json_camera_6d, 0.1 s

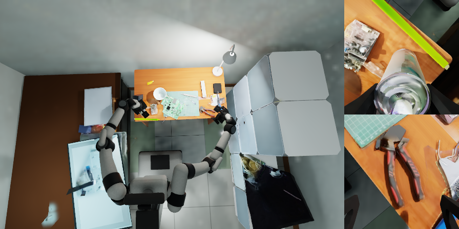R 342 -5 1413, -46 -19 87, 60 -78 15, 89. L -235 -32 1384, 11 32 94, -76 64 -13, 50. Camera 1465, 0 -19 -98
{"right": {"position": [0.342, -0.005, 1.413], "rotation": [-0.651, -0.593, -0.474, 0.602, -0.783, 0.154], "gripper": 0.089}, "left": {"position": [-0.235, -0.032, 1.384], "rotation": [0.640, 0.701, -0.314, -0.760, 0.637, -0.126], "gripper": 0.050}}

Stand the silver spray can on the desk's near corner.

{"right": {"position": [0.340, -0.008, 1.418], "rotation": [-0.631, -0.600, -0.492, 0.617, -0.772, 0.150], "gripper": 0.079}, "left": {"position": [-0.235, -0.032, 1.384], "rotation": [0.640, 0.702, -0.311, -0.760, 0.639, -0.122], "gripper": 0.089}}
